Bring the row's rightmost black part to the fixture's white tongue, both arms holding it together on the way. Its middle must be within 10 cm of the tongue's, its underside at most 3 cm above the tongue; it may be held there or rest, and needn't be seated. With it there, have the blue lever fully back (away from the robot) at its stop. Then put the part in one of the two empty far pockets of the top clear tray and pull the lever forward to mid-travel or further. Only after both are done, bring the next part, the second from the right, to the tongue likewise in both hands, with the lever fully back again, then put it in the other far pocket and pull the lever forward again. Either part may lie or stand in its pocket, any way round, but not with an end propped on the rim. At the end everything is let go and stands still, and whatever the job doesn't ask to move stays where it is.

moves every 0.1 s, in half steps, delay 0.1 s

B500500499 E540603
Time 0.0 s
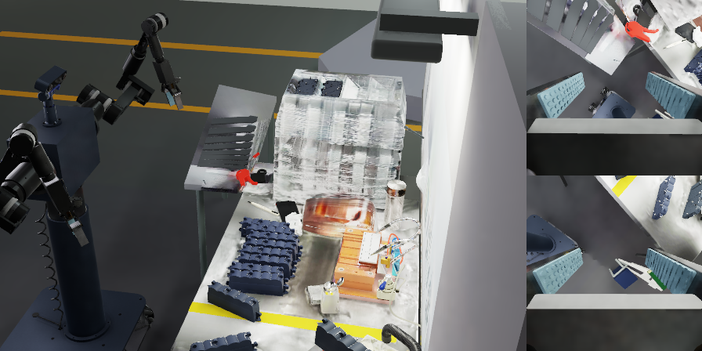C530 R370785647531595495547481414086 L412787888527596493547480414085 E501527

E540603
E515558
E501513
hold
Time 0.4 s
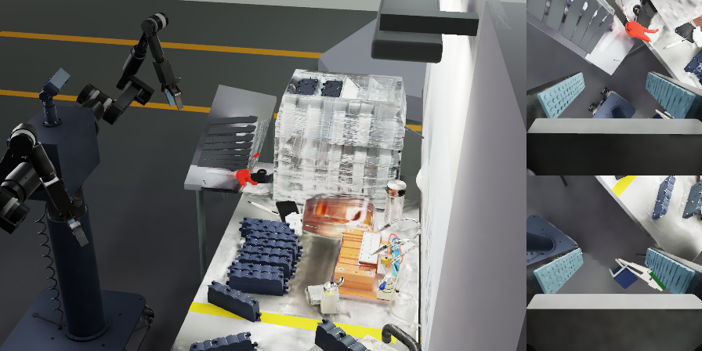C530 R370785647531595495547481414086 L412787888527596493547480414085 E508545

hold
R504500508500500502495 L504488502500496502495
R509502518500502502495 L508478502502492504495
R513502520502502502495 L508474502504490504491
R513502520502502504491 L508474502502490504491
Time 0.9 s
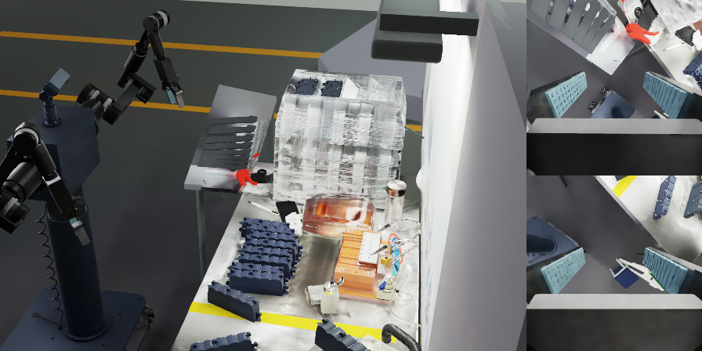C530 R371785649530595496546481413081 L413784888526596494550481416079 E508545

R511502520500502504491 L508474502502492504491
R511502520500500504491 L508472502502492504491
R511502520500502504491 L508472502502490502491
R511502520500502504491 L510474502504490502491
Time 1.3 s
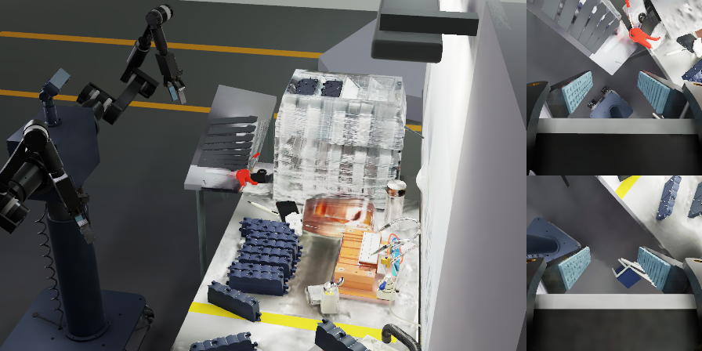C530 R374785653527596496546483413068 L415778888523597497556484419065 E508545

R513502520502502502491 L508474502504492504494
R513502522502502502500 L508474502502492504500
R511502522 L508474502502490504500
R511502520500500504500 L508474502502490504500
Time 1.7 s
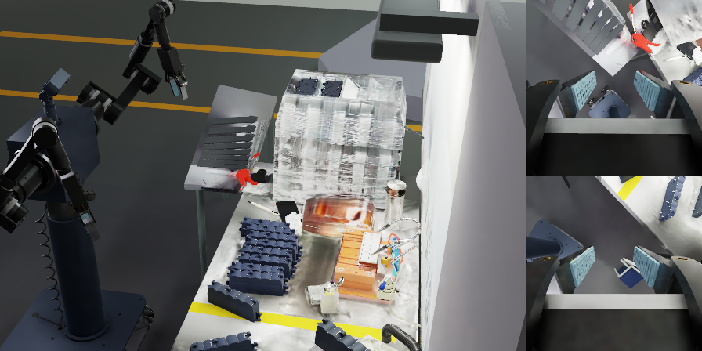C530 R376786657525597496544485412058 L417772889521598501562487423057 E508545

R511502518500502504500 L508474500502492504500
R511502520502502504500 L508474502502492504500
R511502520 L508474502504490504500
R511500520500502504500 L508472502504490504500
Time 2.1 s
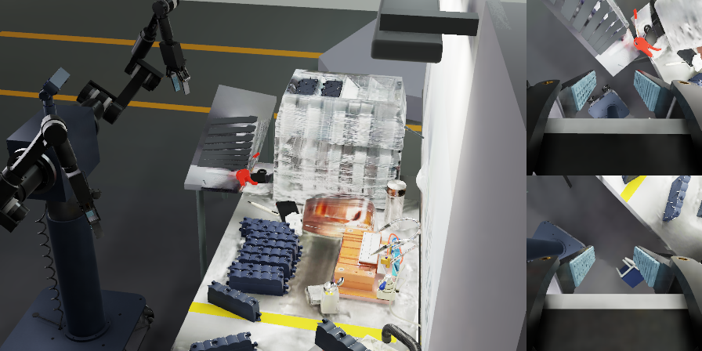C530 R379786661523597497544487411058 L419767889518598504568491427057 E508545

R511500520 L510470502502492504500
R511500520502502504500 L510470502502490504500
R511500520 L508470502502490504500
R511498518500502504500 L508472502502492504500
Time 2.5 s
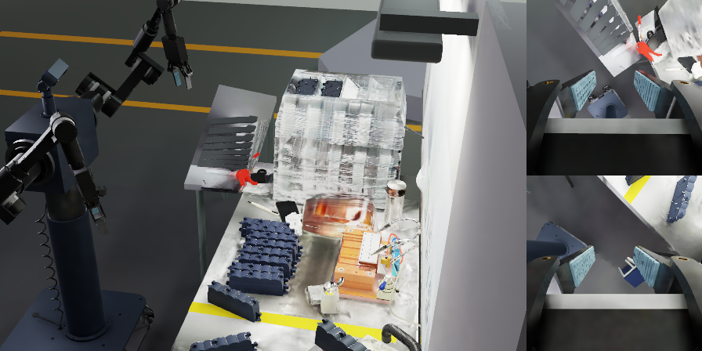C530 R381787666521598498543489410058 L420761889515599507573494432057 E508545

R511498518 L508472502502490504500
R511498520502502504500 L508470502502490504500
R511498520 L508470504502492504500
R511500520500502504500 L508472504502492504500
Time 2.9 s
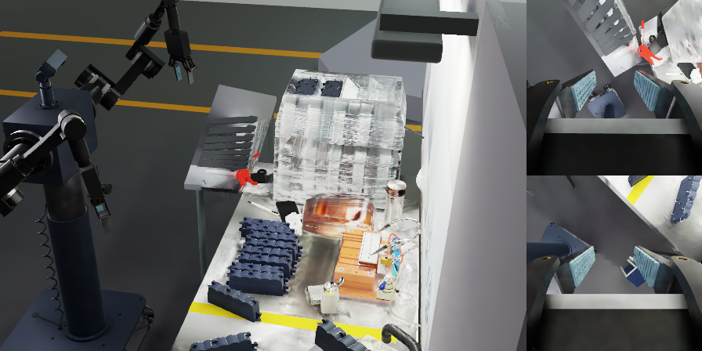C530 R383787670518598499541491409058 L422756890511599509578497437057 E508545

R511500520 L508472502502490504500
R511500520502502504500 L508470502502490504500
R511500520 L508470502504490504500
R511500520500502504500 L508470502504490504500
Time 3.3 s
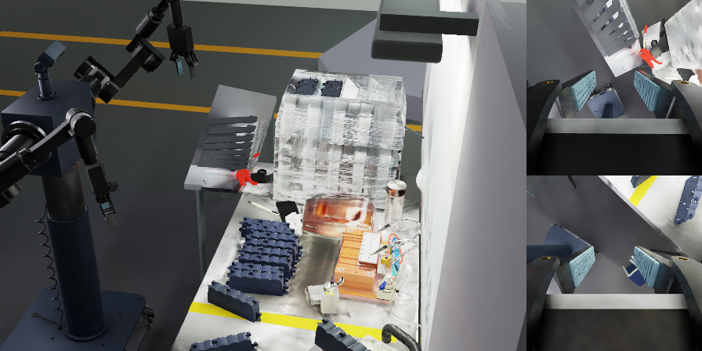C530 R386787674516599499540493409058 L424750890508599512582501443057 E508545

R511500520 L508472502502492504500
R511500520502502502500 L508470502502492504500
R511500520502502504500 L508470502502490504500
R511498520 L508470502502490504500
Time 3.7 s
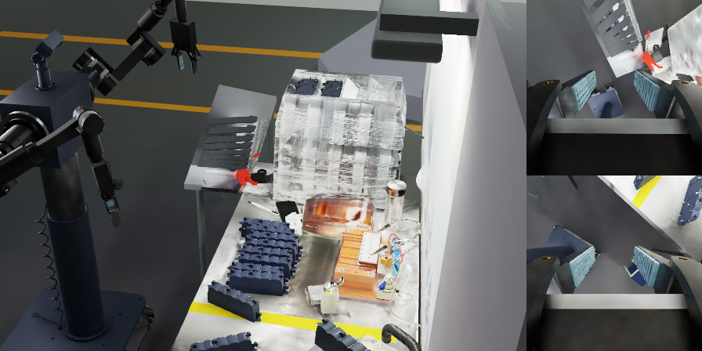C530 R388787678514599500539494408058 L425744891504599514586504449057 E508545

R506500512 L504484502
R504500510500502502500 L504484502502496502500
R507500514 L506482502502494502500
R509498514502502504500 L506478500502494502500
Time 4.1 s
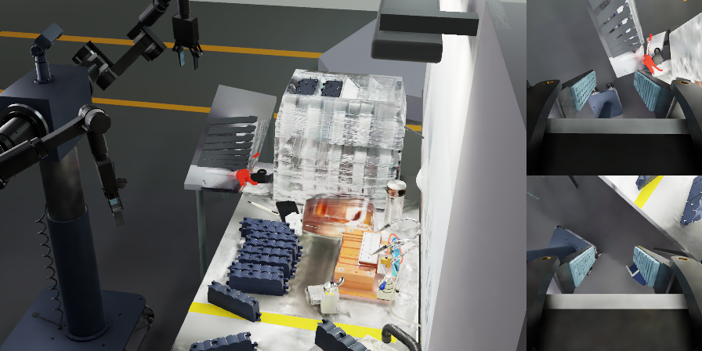C530 R390788681512599500538495408058 L427740891501599516588507453057 E508545

R509500514 L506480502502494502500
R506498512 L506482502500494502500
R504498510 L504484500500494502500
R502500506 L502490500
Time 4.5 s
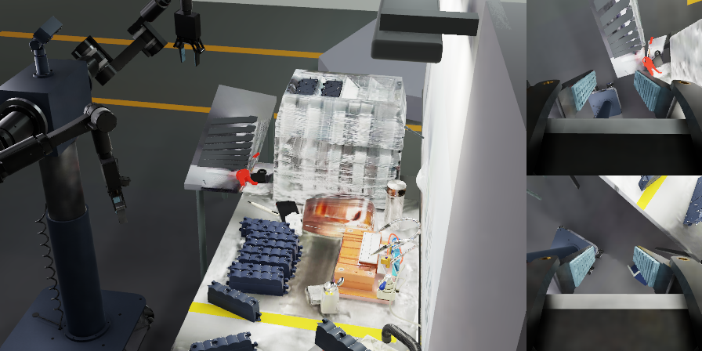C530 R392788683511599500537496407058 L428737891499599517590508457057 E508545

R504490508500502504500 L504484502502496502500
R509482514502504506500 L506478502502492504500
R509480514502504506500 L506476502502492504500
R506480512502504506500 L506478502502492504500
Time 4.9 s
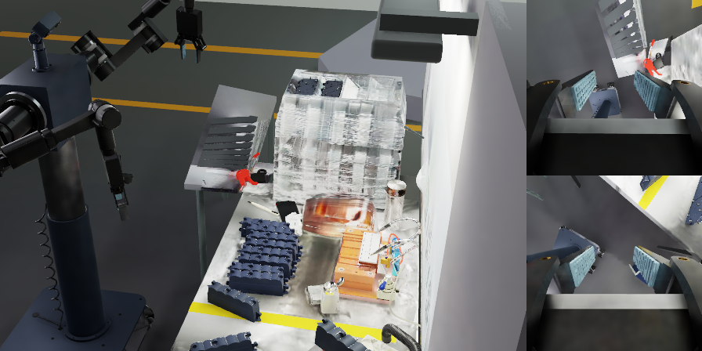C530 R393786686508600501535498407058 L429733891496598518591511461057 E508545

R505478514502504506500 L508476502502492502500
R502486508 L504484502
R500496502 L502494500
hold
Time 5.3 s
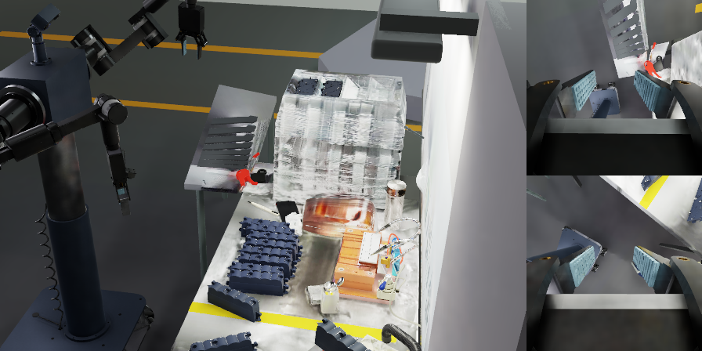C530 R394783687505600502534500406058 L430730892494598519593512465057 E508545

hold
B505500498
B510500497
B515500496
B518499496
B519499495
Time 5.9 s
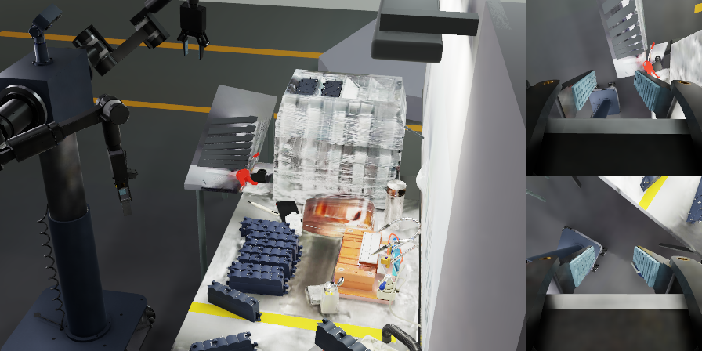C530 R395783687505600502533500406058 L432730891494598519593512464057 E508545

B519499495
B519499495
B519499495
B519499495
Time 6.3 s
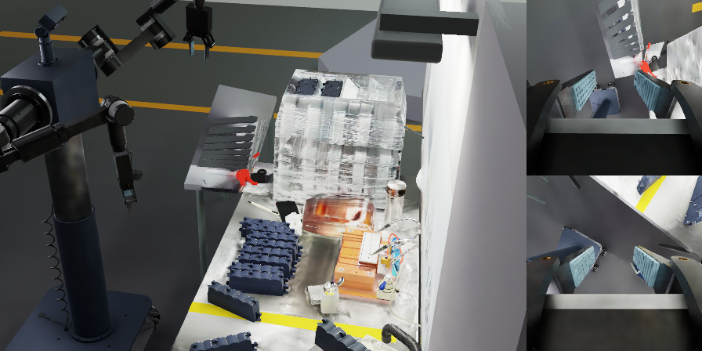C530 R399783685505600502532500405058 L438730889494598519592512464057 E508545

B519499495
B519499495
B519499495
B519498495
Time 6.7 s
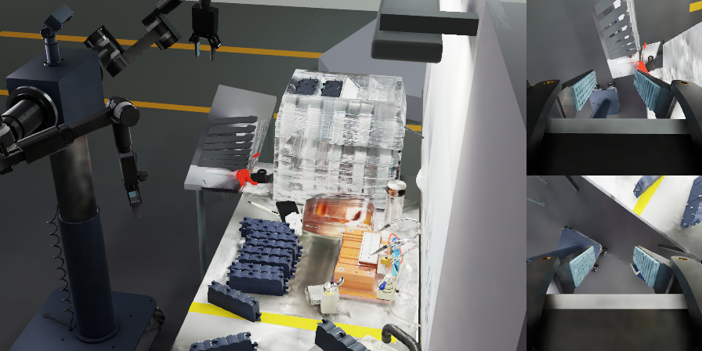C530 R404783683505600502531500405058 L444730887494598519592512463057 E508545

B519498495
B519498495
B519499495
B519499495
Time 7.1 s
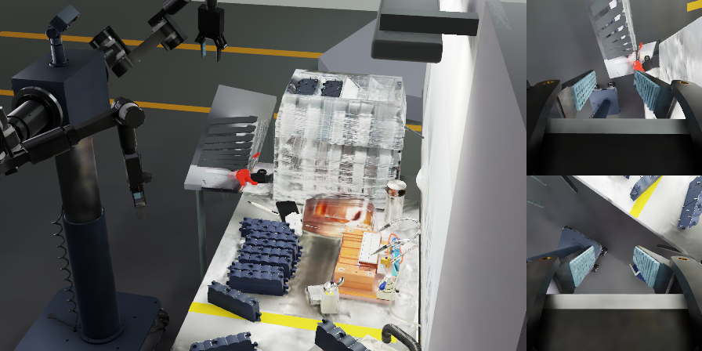C530 R407783681505600502530500405058 L450730884495598519592512462057 E508545

B519499495
B519499495
B519498495
B519498495
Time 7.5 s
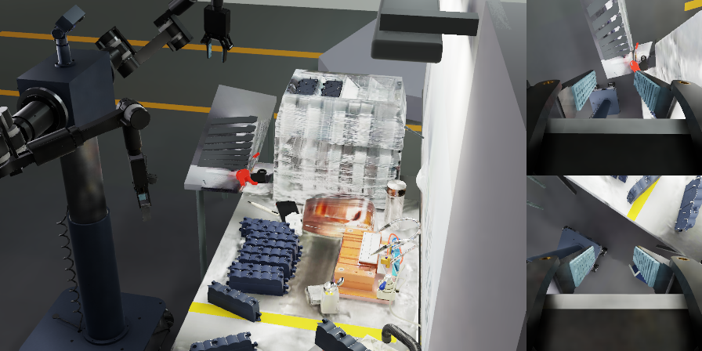C530 R411783679505600502530500404058 L456730882495598519591512461057 E508545

B519498495
B519499495
B519499495
B519499495
